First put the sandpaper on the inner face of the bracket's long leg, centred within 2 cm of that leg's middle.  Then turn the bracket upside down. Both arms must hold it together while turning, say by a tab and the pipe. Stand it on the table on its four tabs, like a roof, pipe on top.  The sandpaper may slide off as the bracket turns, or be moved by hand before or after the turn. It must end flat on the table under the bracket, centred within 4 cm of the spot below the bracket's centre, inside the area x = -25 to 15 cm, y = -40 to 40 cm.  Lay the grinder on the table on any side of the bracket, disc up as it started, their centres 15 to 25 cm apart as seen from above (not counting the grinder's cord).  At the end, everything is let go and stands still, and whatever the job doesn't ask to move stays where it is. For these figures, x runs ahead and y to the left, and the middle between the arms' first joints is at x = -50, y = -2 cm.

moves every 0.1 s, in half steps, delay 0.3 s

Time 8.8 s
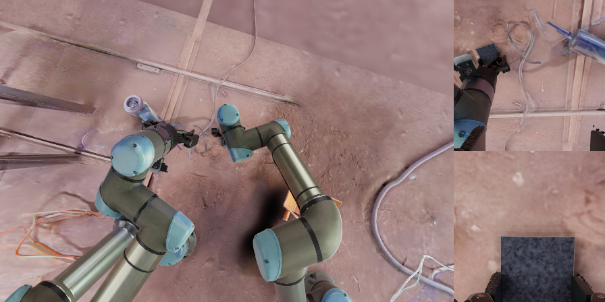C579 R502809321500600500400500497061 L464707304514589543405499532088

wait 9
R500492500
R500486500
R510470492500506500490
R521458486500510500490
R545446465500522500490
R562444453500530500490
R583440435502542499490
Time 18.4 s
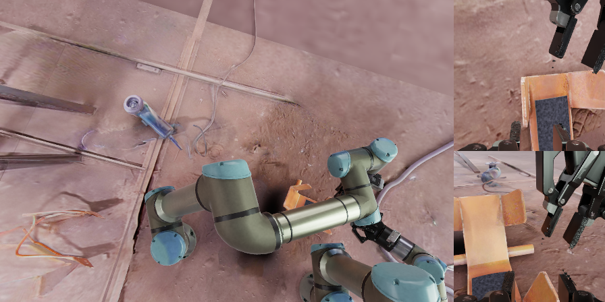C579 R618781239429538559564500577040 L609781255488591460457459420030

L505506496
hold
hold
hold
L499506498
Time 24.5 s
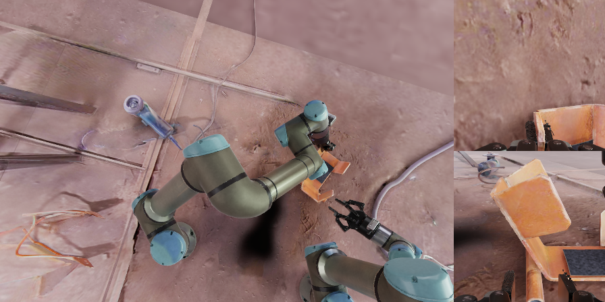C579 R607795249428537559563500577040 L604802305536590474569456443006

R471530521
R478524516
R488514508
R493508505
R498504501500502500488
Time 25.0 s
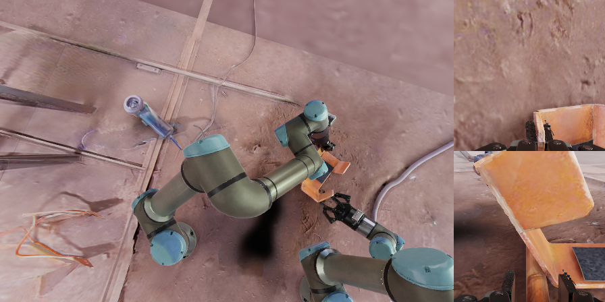C579 R599804256428537559563500577040 L604802305536590474569456443006

R498502501500502500488
R498500501500500500483
R500500500500500500494
R500500500500500500488
R499500498500500500493
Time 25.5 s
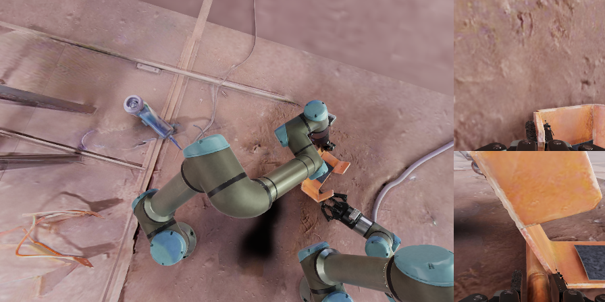C579 R597805256429537559564500577027 L604802305536590474569456443006

R499500498498500501478
R499500498498500501479
R499500498498500501479
hold
hold
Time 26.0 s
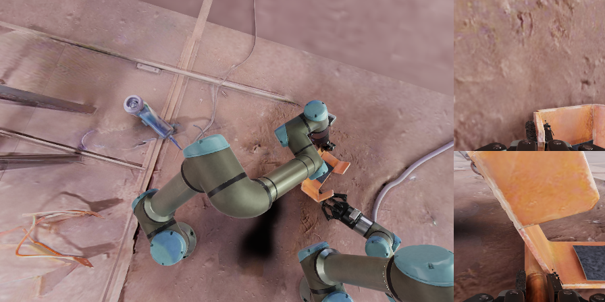C579 R597805257429537560564500577021 L604802305536590474569456443006

hold
R501496497505500496490 L500488500501502497494
R504492499508500493490 L499476498503504497494
R509482501520500485490 L502442495508508493494
R513474502528498477490 L502416495514510491494
R518466502539498467490 L502392487518514490494
R518466504544498463490 L497388480520516491494
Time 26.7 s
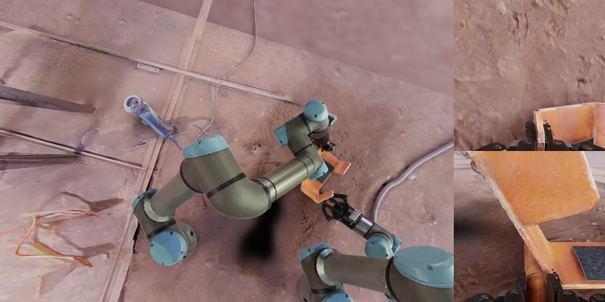C579 R598804257430537561564495577021 L604800304537589475568455441006

R518468504546500463490 L492390471520516491494
R518472504546500463490 L486396467523516492494
R518474502544500463490 L482408460521516495494
R516476503544500463490 L479416457522516497494
R513480502543500466490 L473428454521514499494
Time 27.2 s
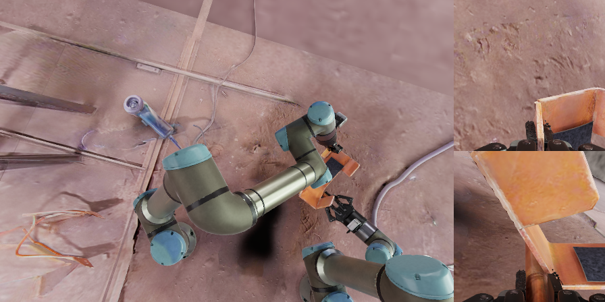C579 R602797257438533572557455569021 L603777300541590483557460428006

R511480502541500467490 L471434453521512499494
R510482503539500467490 L468444452520512502494
R507482502538500470490 L466450450518510504494
R504484501538500470490 L463458449517510507494
R504484501537500472490 L463464447517508507494
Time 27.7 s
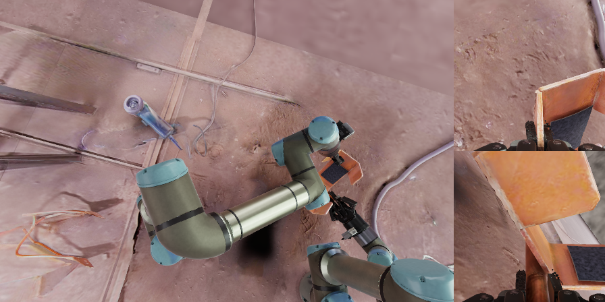C579 R605792258446523581538421548021 L597760291541591494548473416006

R504484501536502470490 L463470447517508507494
R504482501535502473490 L460474446518506509494
R504482499535502473490 L460478446518504509494
R502480499533500474490 L458482447516502509494
R501480497533500474490 L459486449516502509494
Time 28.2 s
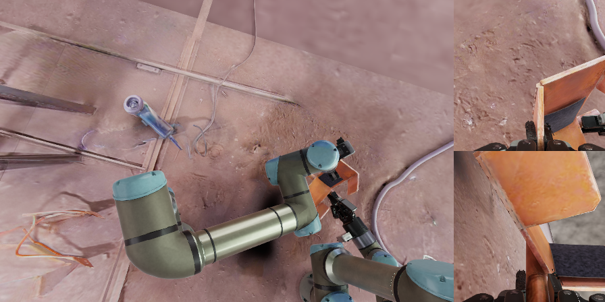C579 R606789258450510586517404521021 L589751280537593505543488410006

R499478498533500474490 L459490449516502509494
R499478498535500473490 L459494449518500509494
R497478499534500471490 L459498451518498509494
R497478497536498470490 L459502451517496507494
R494476496536496470490 L460504452519496506494
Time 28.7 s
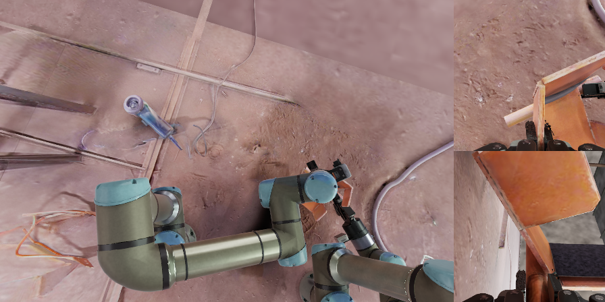C579 R606784258451497587495400494021 L579747268530594518541504409006

R494476496539494467490 L458510453520496504494
R494474496539492465490 L459514455520494504494
R494474494541492460490 L461520454521494499494
R495474493541492460490 L463524456523492498494
R494476494542492458490 L465532461524492496494
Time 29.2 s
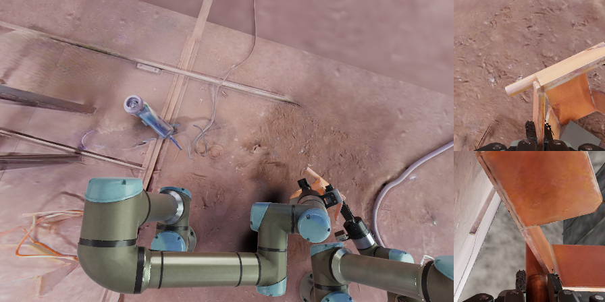C579 R606779257447484584471411465021 L570748258525591533544520412006

R494478494540492456490 L469536464523490494494
R494478494539494455490 L472540469523492492494
R495478491539494455490 L475544471524492490494
R495482491537496455490 L478548478523492488494
R495484491537496453490 L481552481525492487494
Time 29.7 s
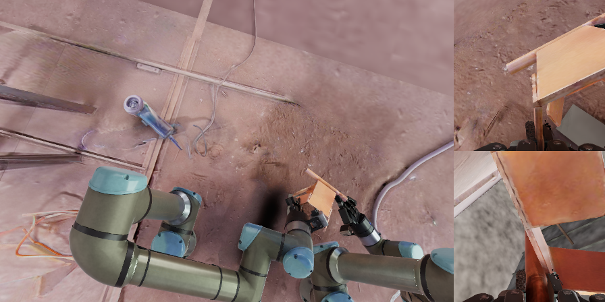C579 R606774256437479574448441438021 L562755248524583550550534420006

R495486493536498451490 L485556486524492485494
R495488493538498451490 L488560489526494483494
R495490491536500451490 L490564495525494481494
R495492491536502451490 L495566498527494480494
R495496491536504451490 L499570504528494477494
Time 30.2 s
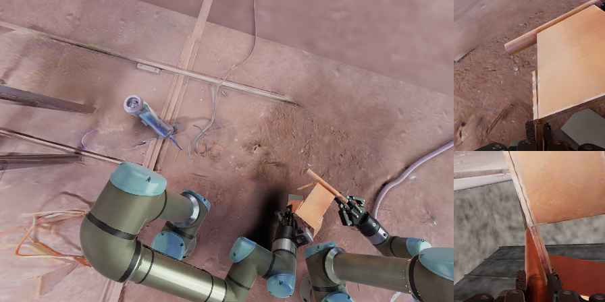C579 R605771255427484567435485426021 L558766244528569567559542431006

R495498491537504453490 L503572508528496477494
R495502491537504453490 L506574513529498475494
R494506489537506453490 L510574516529498473494
R495508491534506458490 L513568519527498474494
R495510491532506464490 L514562521522498478494
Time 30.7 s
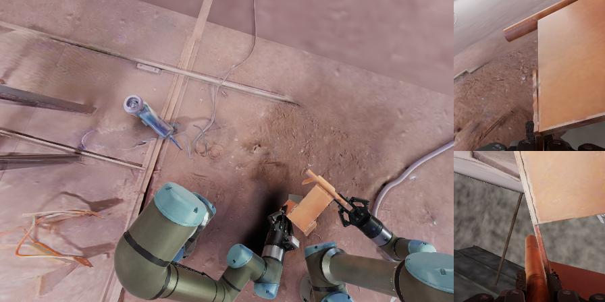C579 R604770253425493565436532430021 L557782244536547581570544443006

R496506495521504476490 L512544515516498486494
R496506495515502482490 L508530512511498490494
R497502497506500494490 L504512505505498496494
R497500499 L501506504
hold
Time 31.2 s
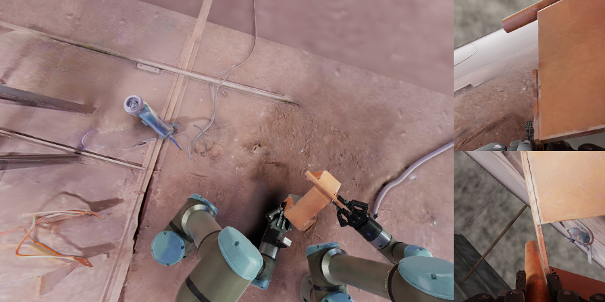C579 R603772252427499568447564444021 L560795248541525588578540452006

hold
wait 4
R492500494 L495500498
R488500491 L490502495
R473504484 L476504485
R463506479 L465506478
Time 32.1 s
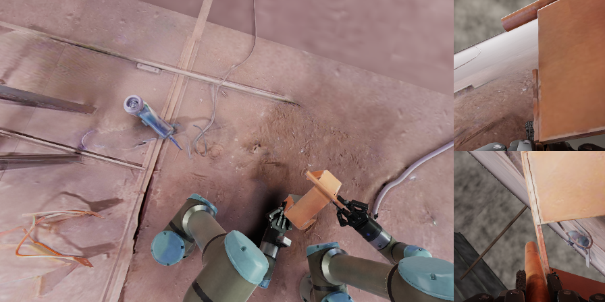C579 R603772252427499568449567446021 L561797248540524588579540453006

R455510473 L454508472
R452512472 L453508468
R460514476 L460510471
R468514481 L469512479
R483514489 L485514488
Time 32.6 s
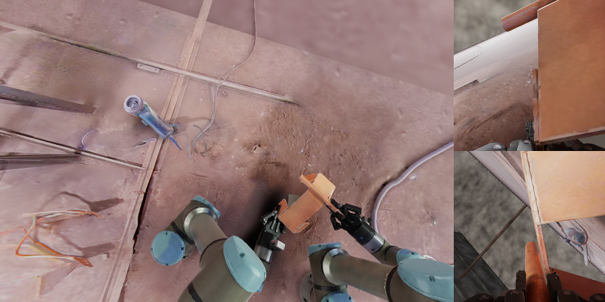C579 R596774248427499568449566446021 L554798244540524588579540453006

R491514493 L492514494
R497510497 L499512498
R497508499 L500508500
R498504501 L500504500
hold
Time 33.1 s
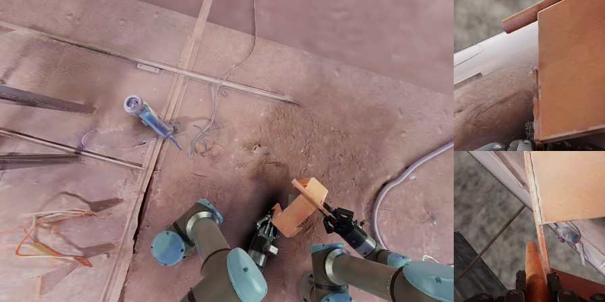C579 R591777245427499568449567446021 L549801240540524588579540453006

hold
hold
R497500499500500500514 L498500501500500500514
R497498499500500500511 L498500501500500500511
R499498498500500500519 L498500501500500500512
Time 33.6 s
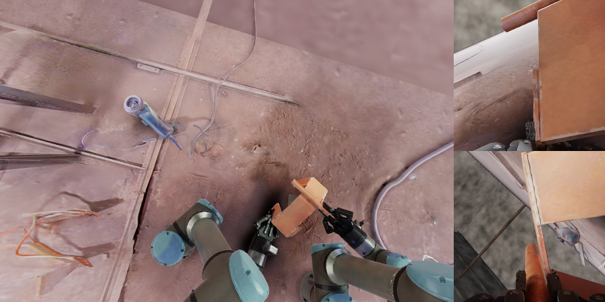C579 R591778245427499568449566446021 L549802240540524588579540453006

R501498497500500500511 L498500501
R501500497500500500507
hold
hold
hold
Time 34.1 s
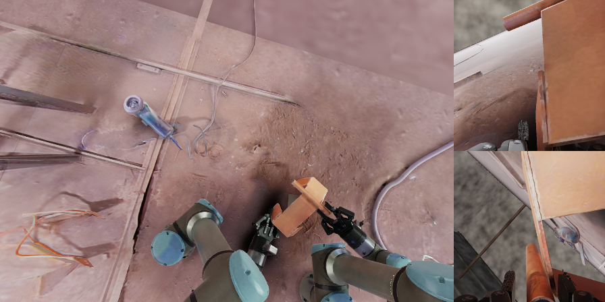C579 R591778244427499568449566446039 L548802240540524588579540453018

R504500494
R511500488
R527498476 L497498491
R541498465 L496496482
R566490454 L489492462
R582482448 L482488449
R592472453 L468482433498498501500
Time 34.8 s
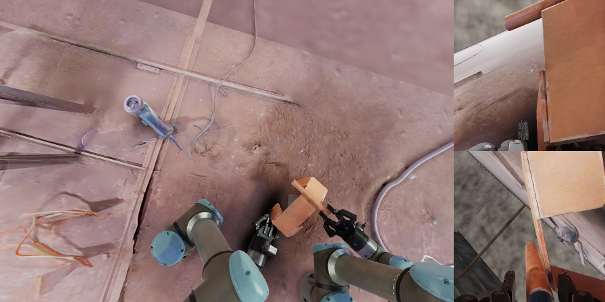C579 R595777240427499568449567446039 L548801239540524588579540453018

R587468463 L459478430498496501500
R571472478 L443472452496484506500
R556476485 L433466479493474509500
R529488492 L416462527486456515511
R514494497 L407458556483446519511
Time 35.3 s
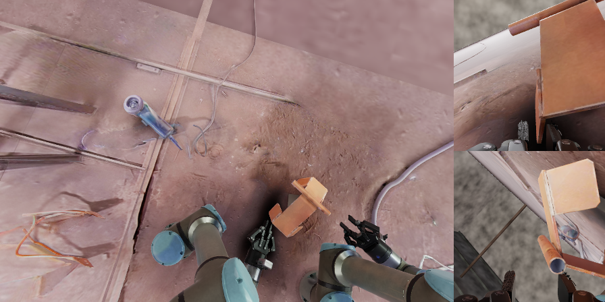C579 R612773232427499568449567446039 L541798227538525589580540455018

L397458587476436521519
L393456594473436520509
L389458602468436518516
L391458601467436514508
L392462603465438508515
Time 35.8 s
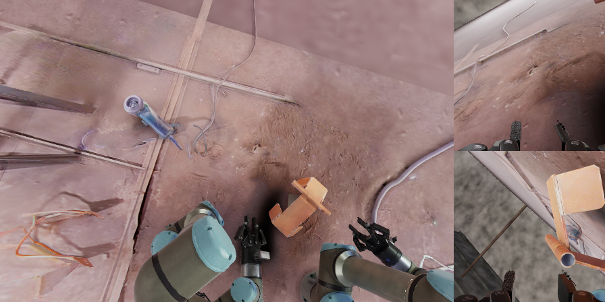C579 R618770230427499568449567446039 L521789237498539592586547482034

L394464603463440504508
L395468600462444501516
L397468599463446496509
L398472597465450491516
L403474597466452487508
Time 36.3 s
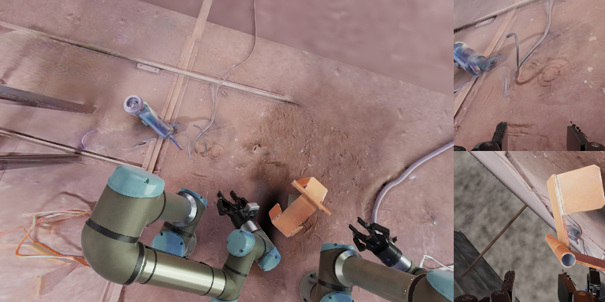C579 R618770230427499568449567446039 L495780261453560565584554511054

L405480597468454481515
L403482599471456478507
L401486600474458475515
L400488603477458470508
L399492605482458466510
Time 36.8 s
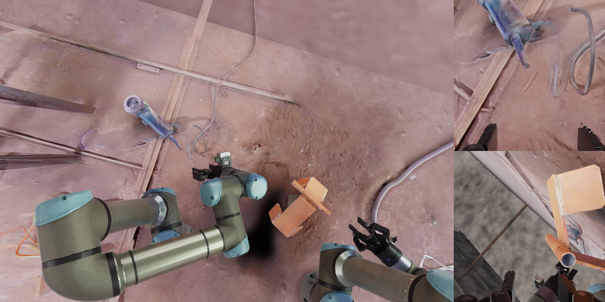C579 R618770230427499568449566446039 L472774283442578524581551529074

L398494608486460465500
L397496610492462465500
L397500610498464463500
L397502610505466465500
L397504610509466465500
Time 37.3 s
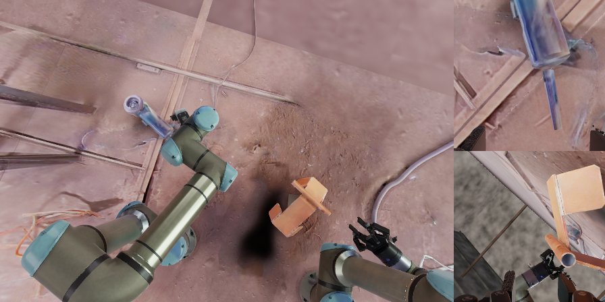C579 R618770230427499568449566446039 L449771307461592494579536549087

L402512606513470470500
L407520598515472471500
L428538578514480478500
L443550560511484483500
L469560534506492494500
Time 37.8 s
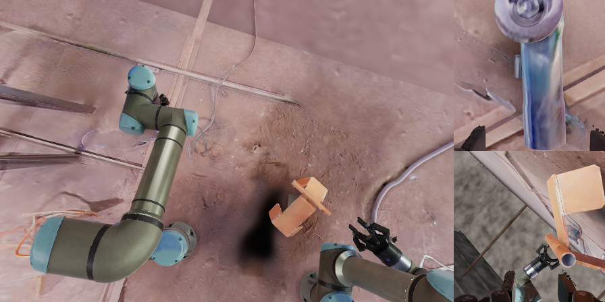C579 R618770230427499568449566446039 L424773335492600494569509572087

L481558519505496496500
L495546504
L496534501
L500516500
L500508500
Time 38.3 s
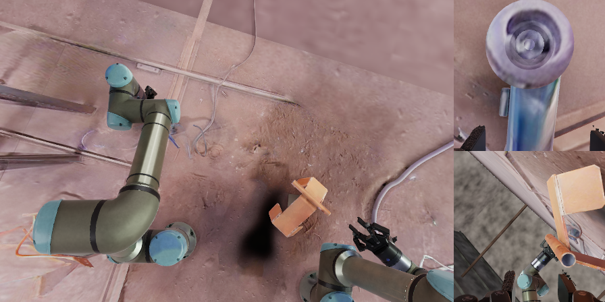C579 R618770230427499568449566446039 L416783343500600500564500577087

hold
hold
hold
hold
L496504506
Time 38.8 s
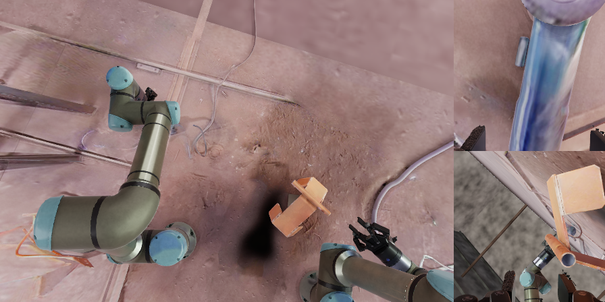C579 R618770230427499568449566446039 L416786343500600501564500577087

L490504514500502500500
L478504533500508500500
L469506545500512500500
L460512556500514500500
L459518559498514501500
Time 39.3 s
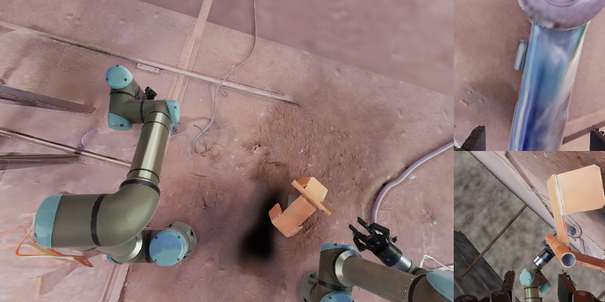C579 R618770230427499568449566446039 L415786345500600500565500576087

L465532550498512501500
L473546539498508501500
L486560520
L493566509
L498560501
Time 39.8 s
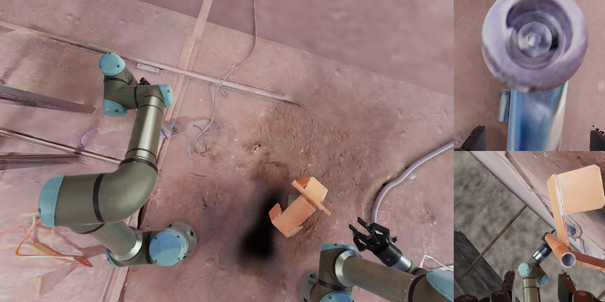C579 R618770230427499568449566446039 L407791356500600499572500569087

L498550501
L498530501
L497518499
L497506499500500500491
L498502501500500500491
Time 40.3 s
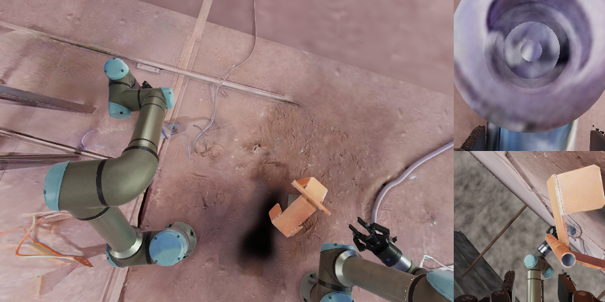C579 R618770230427499568449566446039 L406804358500600499573500569087

L500500500500500500484
L500500500500500500492
L500500500500500500486
L500498500500500500493
L500498500500500500485
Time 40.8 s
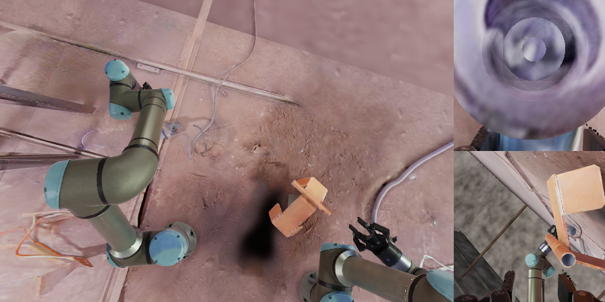C579 R618770230427499568449566446039 L406805358500600499573500569074

L500498500500500500489
L500498500500500500489
L500498500500500500489
hold
hold
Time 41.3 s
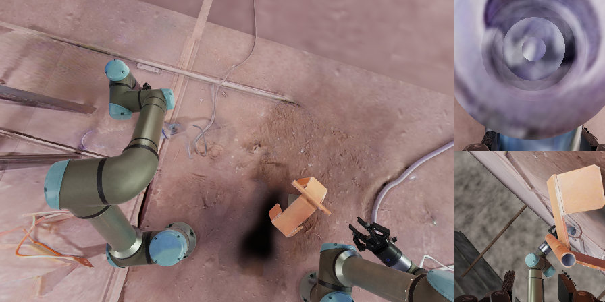C579 R618770230427499568449566446039 L406805358500600499573500569066

L500492500
L500486500
L502466499
L504448501
L523434492502506499490
L538432481502510499490
L566440464502516499490
L578450451503520501490
L598462440503524501490
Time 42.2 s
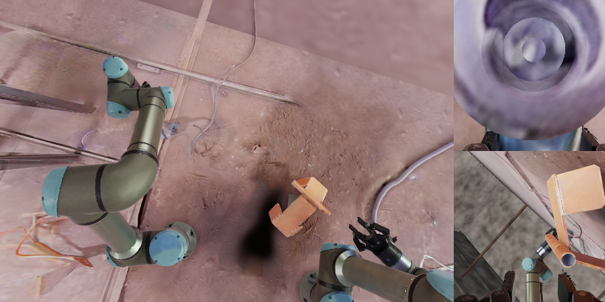C579 R618770230427499568449566446039 L408797356500600498574501567066

L602464435503526501490
L610468432502526499490
L610470432502528499490
L610474432502526499490
L610476432502526499490
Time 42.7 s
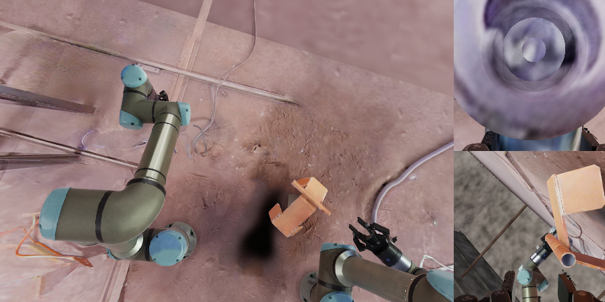C579 R618770230427499568449566446039 L431787341500600499586501552066

L612480431502526499490
L612482431502528499490
L612486431502528499490
L612486431502526499490
L612492431502526499490
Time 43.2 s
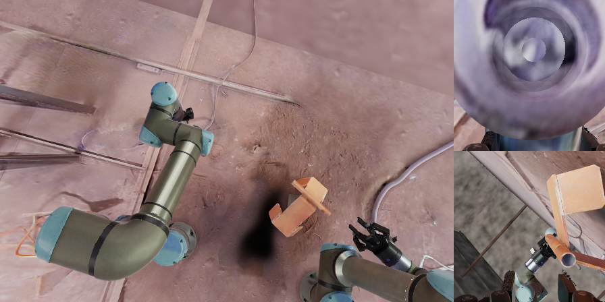C579 R618770230427499568449566446039 L454784326500600499594501534066

L611494430502526499490
L611498430502528499490
L614500431502528499490
L614504431502528499490
L614506431502526499490
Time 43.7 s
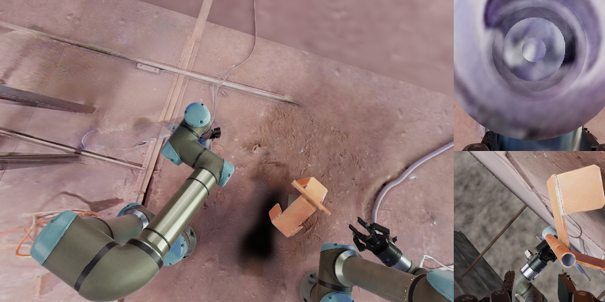C579 R618770230427499568449566446039 L479782309500600499599501513066

L612508431501526497490
L612510431501526497490
L611514430499528498490
L613516429500526500490
L603524437500524500490
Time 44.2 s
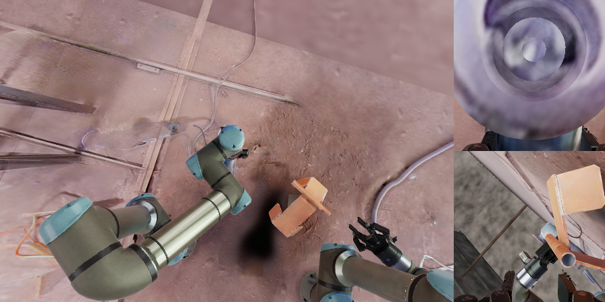C579 R618770230427499568449566446039 L505784293500600499600500491066

L597528443502522499490
L570544459502518499490
L556552468501512497490
L529558486
L516556492
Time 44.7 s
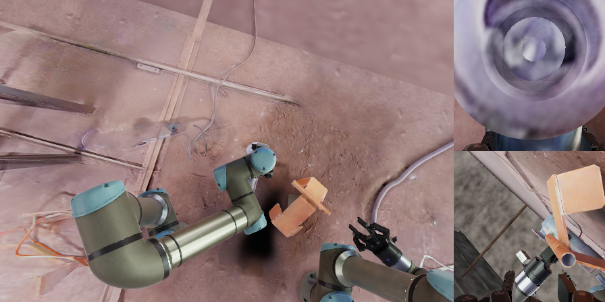C579 R618770230427499568449566446039 L528790277499600499596501471066

L504542501
L504530501
L504514501
L503510501
L504502501
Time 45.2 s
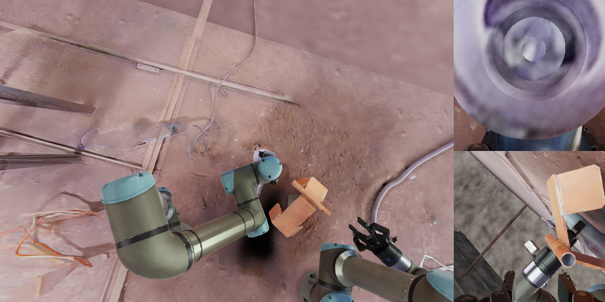C579 R618770230427499568449566446039 L533802274500600499595500468066

L503500501
L503498501
L503498503
L505496502
L505496502
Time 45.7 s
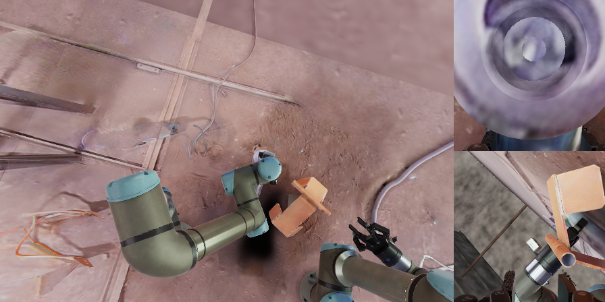C579 R618770230427499568449566446039 L533804274500600499595500468066

L505496502
L505496502
L503498501500500500514
L500498500500500500510
L500500500500500500522
L497500499500500500514
L497490499500500500510
L497480499
L498450501
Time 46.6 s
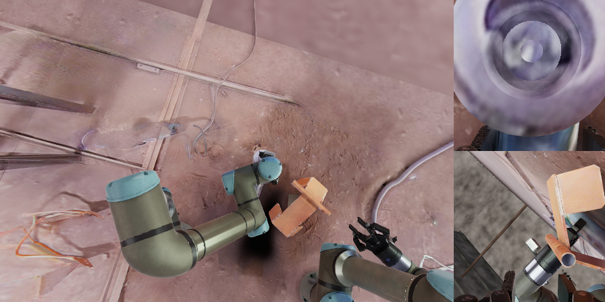C579 R618770230427499568449566446039 L534804274500600499595500468082

L498430501
L498404501
L500394500
L500384500
L500386500
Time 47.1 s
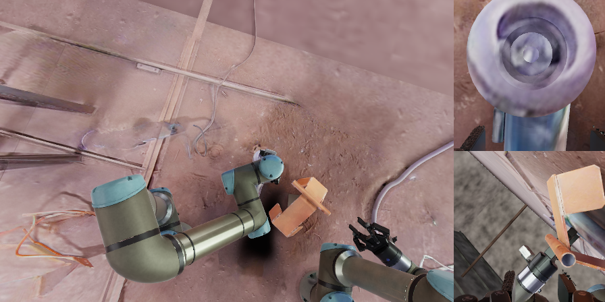C579 R618770230427499568449566446039 L533794274500600499595500468087

L498398501
L498408501
L498436501
L498458501
L498484501
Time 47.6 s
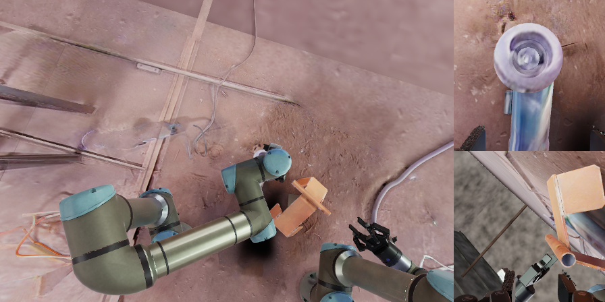C579 R618770230427499568449566446039 L534769274500600499595500468087

L498494501
hold
hold
hold
hold
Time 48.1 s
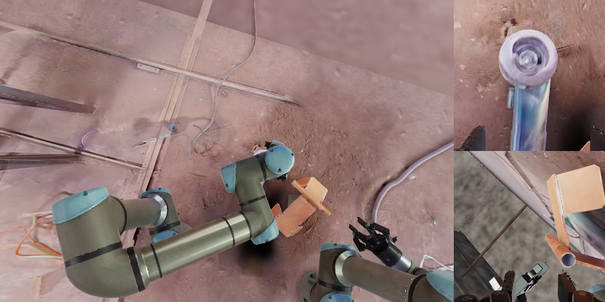C579 R618770230427499568449566446039 L533762275500600499595500468087

hold
hold
hold
hold
hold
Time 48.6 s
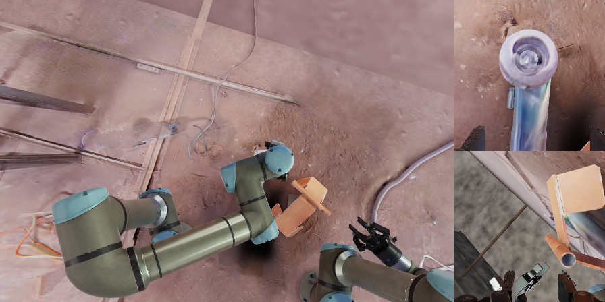C579 R618770230427499568449566446039 L533762275500600499595500468087

hold
hold
hold
hold
hold
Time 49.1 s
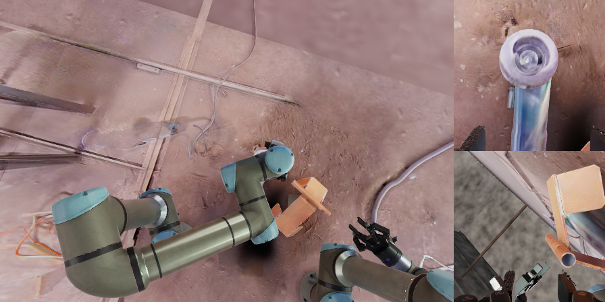C579 R618770230427499568449566446039 L533762275500600499595500468087

done
